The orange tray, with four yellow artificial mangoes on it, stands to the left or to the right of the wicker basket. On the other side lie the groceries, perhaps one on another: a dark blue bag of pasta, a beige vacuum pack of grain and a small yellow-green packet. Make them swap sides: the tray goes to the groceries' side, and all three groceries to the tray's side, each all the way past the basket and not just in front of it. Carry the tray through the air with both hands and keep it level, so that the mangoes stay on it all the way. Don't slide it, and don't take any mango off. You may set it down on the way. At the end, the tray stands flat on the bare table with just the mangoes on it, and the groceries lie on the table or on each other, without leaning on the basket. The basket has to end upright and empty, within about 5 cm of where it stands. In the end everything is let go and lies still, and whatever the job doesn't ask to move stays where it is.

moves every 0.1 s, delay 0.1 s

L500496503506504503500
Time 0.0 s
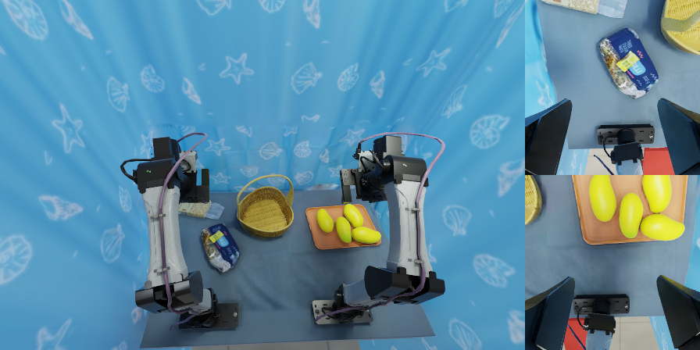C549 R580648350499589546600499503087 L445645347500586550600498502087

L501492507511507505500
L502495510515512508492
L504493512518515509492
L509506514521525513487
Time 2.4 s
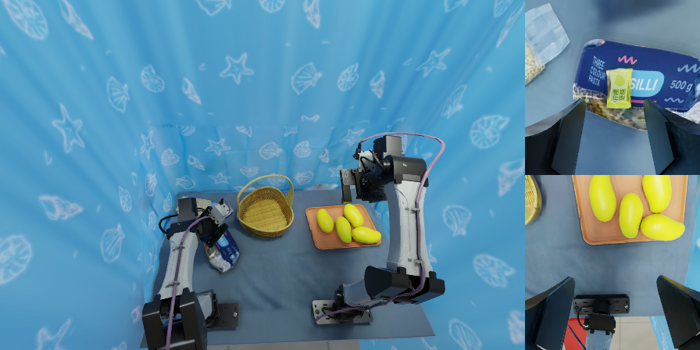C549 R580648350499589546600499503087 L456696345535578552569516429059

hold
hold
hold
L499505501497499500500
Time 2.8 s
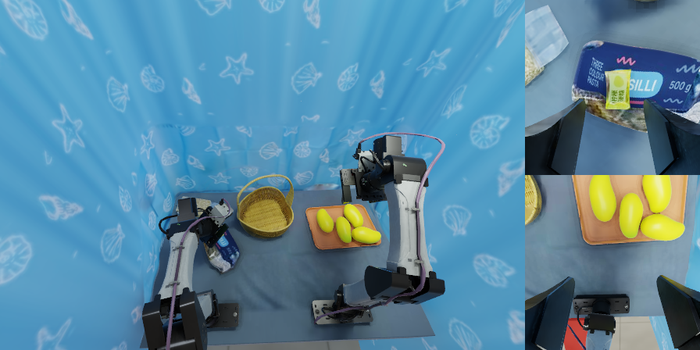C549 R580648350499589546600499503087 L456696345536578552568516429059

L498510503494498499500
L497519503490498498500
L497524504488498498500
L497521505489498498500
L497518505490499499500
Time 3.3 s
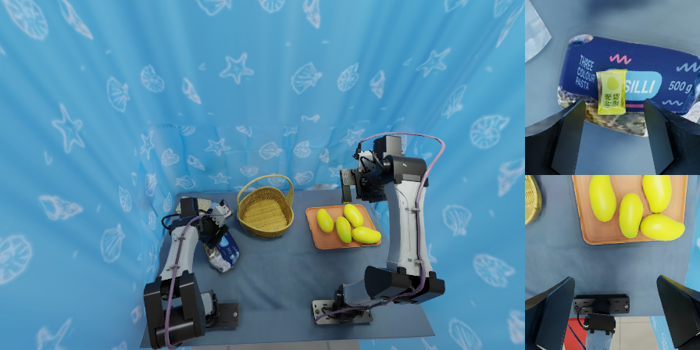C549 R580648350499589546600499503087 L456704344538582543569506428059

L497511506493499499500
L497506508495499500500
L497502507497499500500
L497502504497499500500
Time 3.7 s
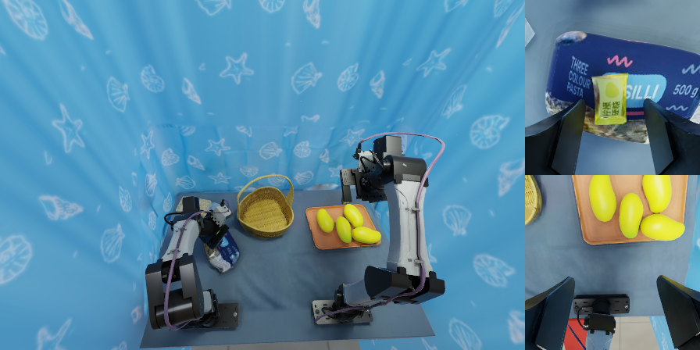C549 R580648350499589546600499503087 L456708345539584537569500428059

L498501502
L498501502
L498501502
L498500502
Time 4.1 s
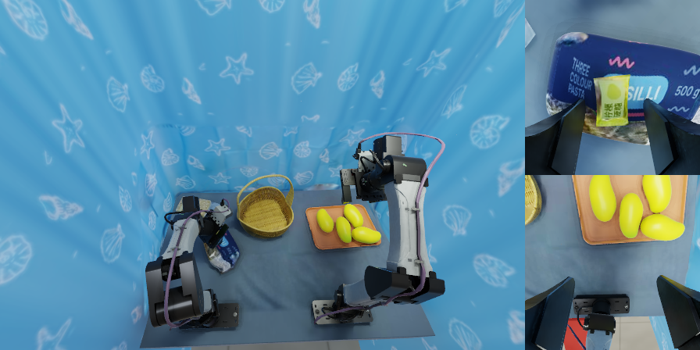C549 R580648350499589546600499503087 L456708345540584536569499428059

L498501501
hold
L499501498
L499500498
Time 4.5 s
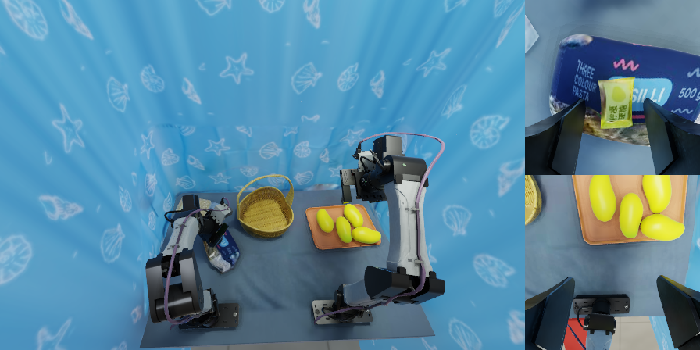C549 R580648350499589546600499503087 L456708347540584536569499428059

hold
hold
hold
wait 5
L501500498
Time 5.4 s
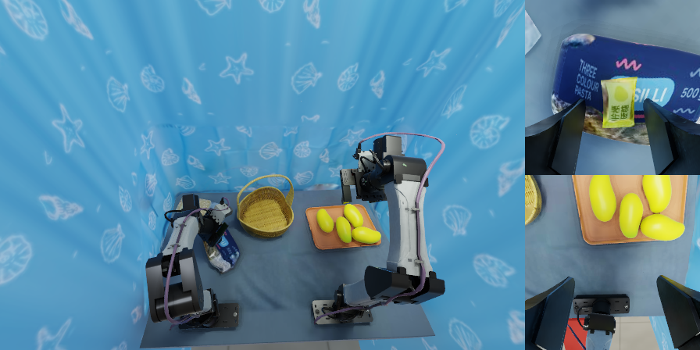C549 R580648350499589546600499503087 L455708347539585536569499428059

L501500498
L501501498500500500460
L501501499500500500460
L501503498499500500460
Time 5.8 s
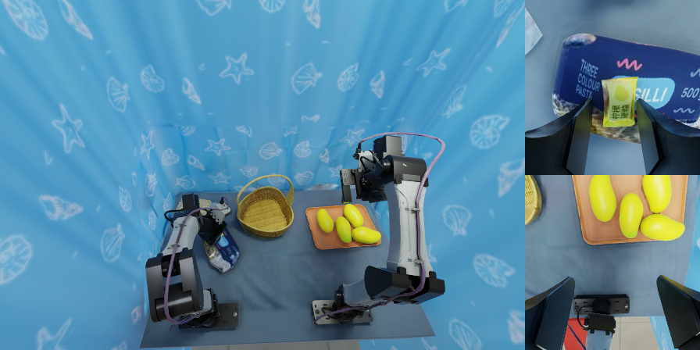C549 R580648350499589546600499503087 L455708347539585536570499428036

L501503497499500500473
L502503496499500500473
L502503495498500499473
L502495495499500499490
L502487497500500500490
L503476498502499499490
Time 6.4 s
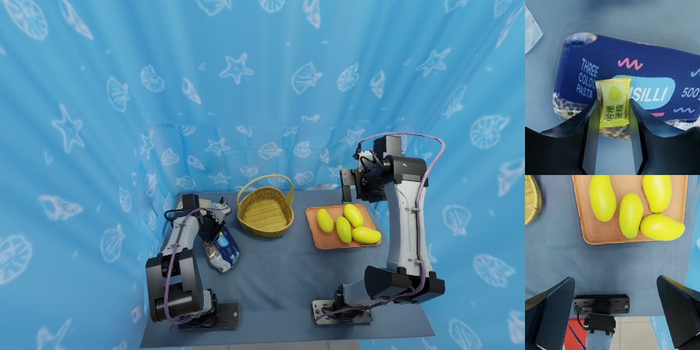C549 R580648350499589546600499503087 L455708347538585536570499429028

L503466502504498499490
L516459502511495498490
L528457498515492496490
L550463487517488494490
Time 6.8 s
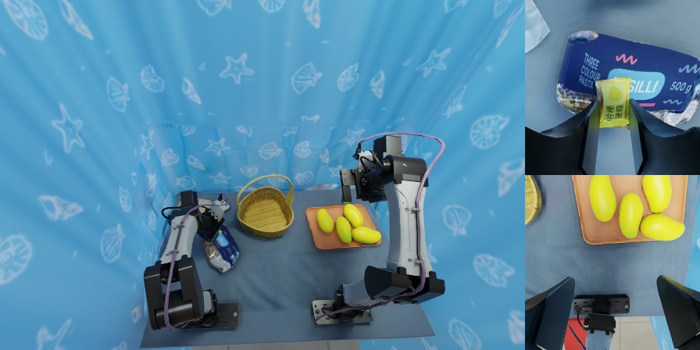C549 R580648350499589546600499503087 L456700346537584540573500432028

L565474478517486491490
L575486478514485489490
L577489486513482488490
L581495496508482489490
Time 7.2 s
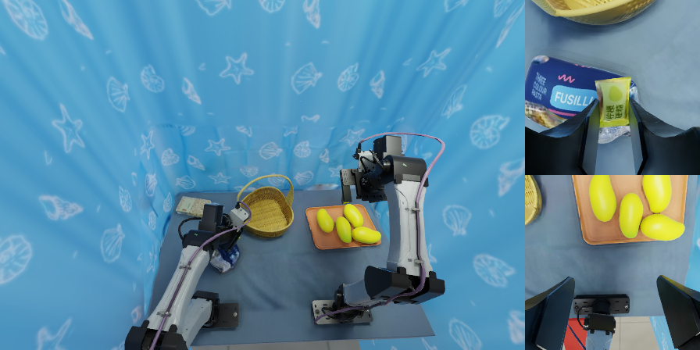C549 R580648350499589546600499503087 L478694335539578550575505434028

L584499502504481490490
L585504506502481492490
L588505508501482492490
L591500509504483490490
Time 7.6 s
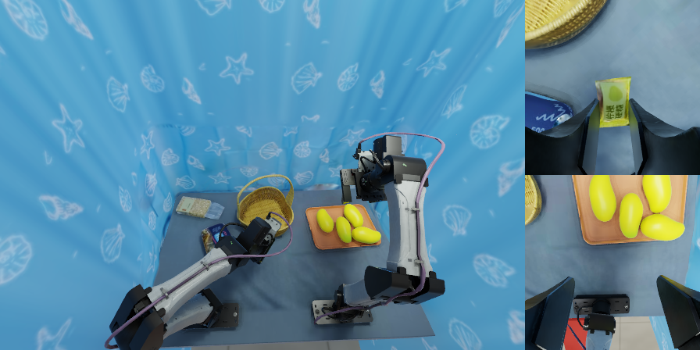C549 R580648350499589546600499503087 L504701327534582546578503437028

L593496507505484489490
L595497504504485489490
L594502501502487491490
L587503501502489491490
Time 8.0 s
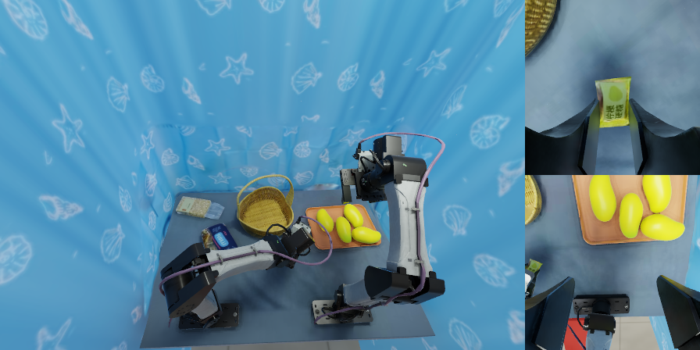C549 R580648350499589546600499503087 L530706325528584546583503445028

L580504501502491492490
L562505501502493493490
L548506501502495494490
L529515500502496496490
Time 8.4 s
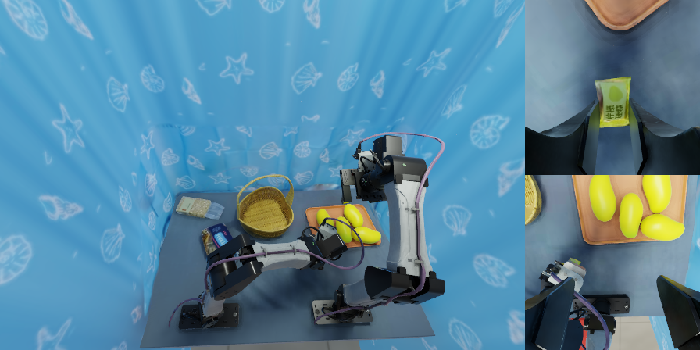C549 R580648350499589546600499503087 L554710325529583548587498451028

L519522500502498498490
L512525500502499499490
L511523500502500498490
L509518500503500498490
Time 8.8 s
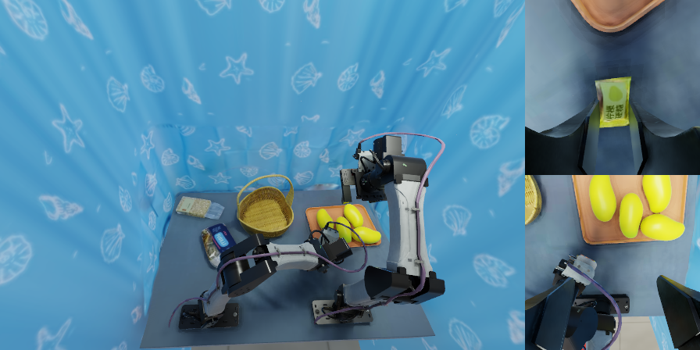C549 R580648350499589546600499503087 L556718324524585547588501453028

L506516499503500498490
L505513499503500498490
L506509499503501498490
L507506500503501497490
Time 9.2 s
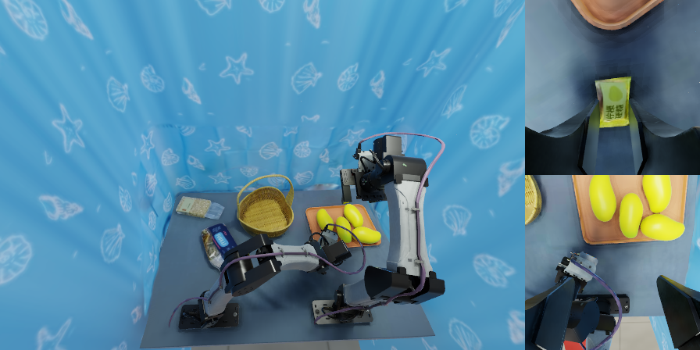C549 R580648350499589546600499503087 L556721324523585547588502453028

L508504500503501497490
L508505500503501497490
L507505500503501497490
L506504500502501498490
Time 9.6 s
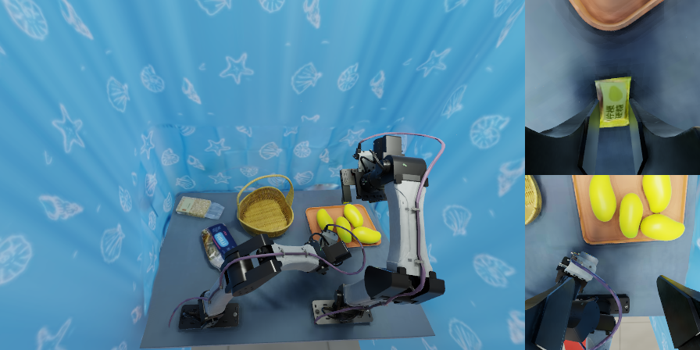C549 R580648350499589546600499503087 L556722324524585547588501453028

L505502500
L504501501
L502501501
hold
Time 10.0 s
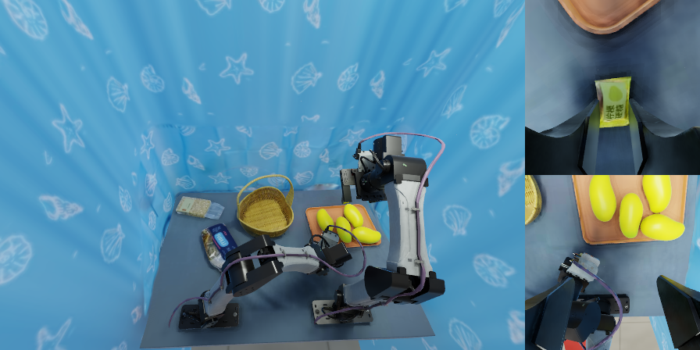C549 R580648350499589546600499503087 L558722324526584548588500453028

hold
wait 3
L499501500500500501527
L500500500500500501527
L503493501501500499524
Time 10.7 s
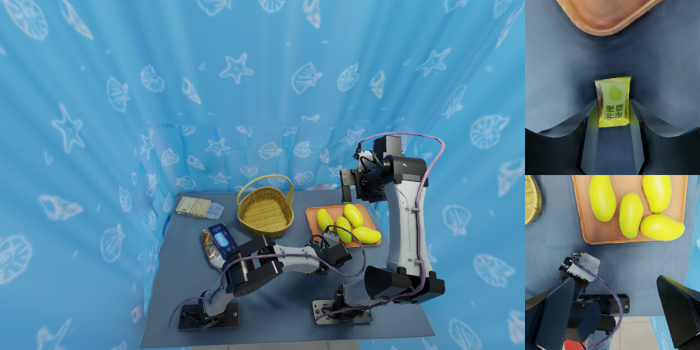C549 R580648350499589546600499503087 L558722324526583549588500453041

L506485500500500496500
L509475501501500493500
L511466502502500491500
L509455501502500488500
L507443500502500484500
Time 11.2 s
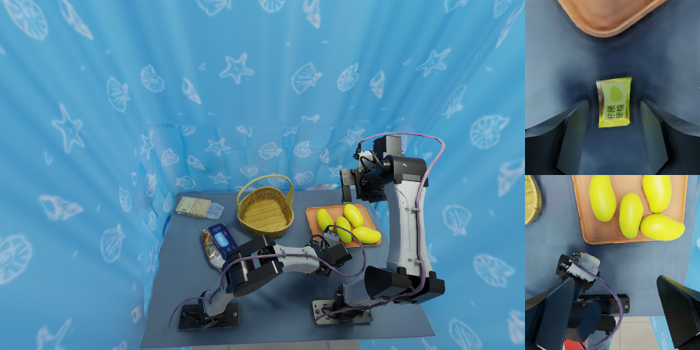C549 R580648350499589546600499503087 L558722324526583550588501453054

L487438500498497481500
L467442500495495480500
L443452500490492481507
L432458505488489481507
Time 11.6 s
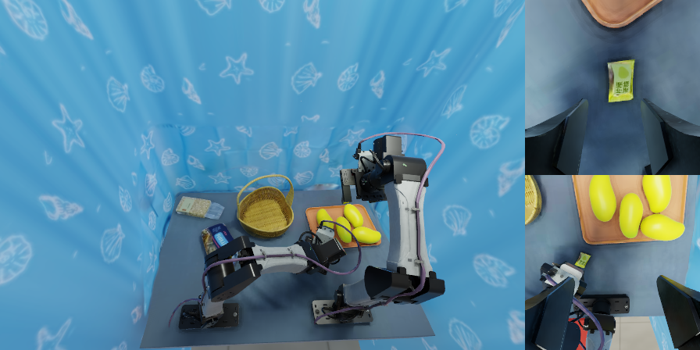C549 R580648350499589546600499503087 L551710323533581549589491455055

L426462503487490480508
L424465498486491480500
L422470492486494481507
L422474487485496483505
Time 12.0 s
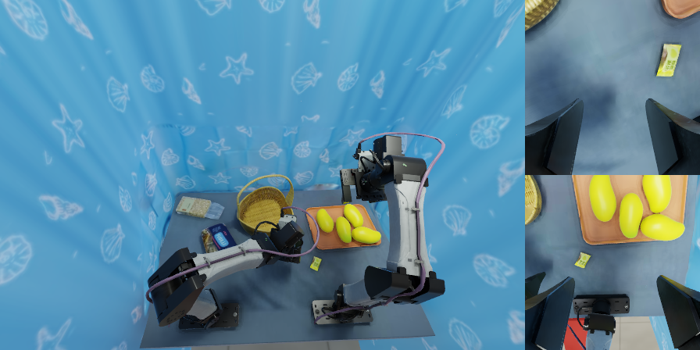C549 R580648350499589546600499503087 L525701327539580546591472471064

L424476482486499483507
L427476478487502482500
L433475478489503481507
L439473477491505480500
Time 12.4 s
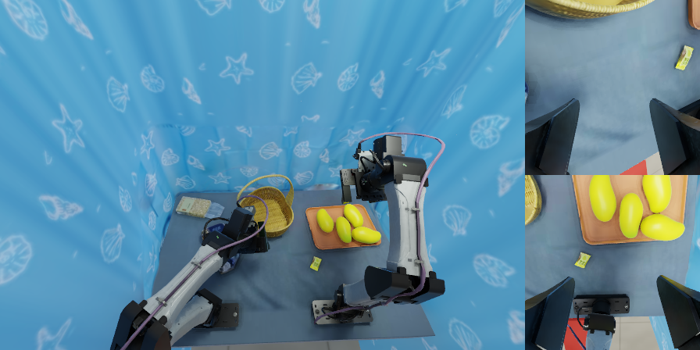C549 R580648350499589546600499503087 L496693329545577545589455490072

L445474482495506479506
L448469490501506477500
L446474501506504475506
L442483507508502474505
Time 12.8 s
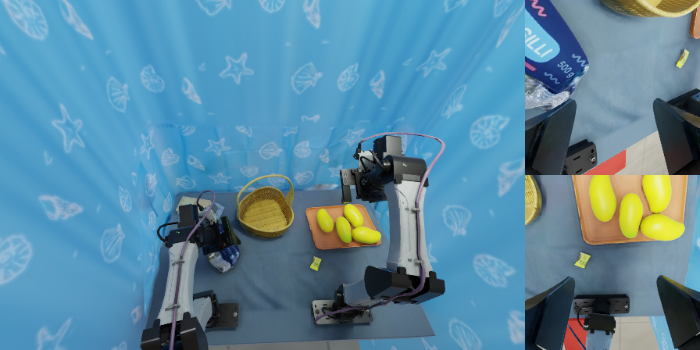C549 R580648350499589546600499503087 L470690330551574545581441505079

L443496510508500474506
L444502513508497474500
L459505512507497477500
L470507511504496479500
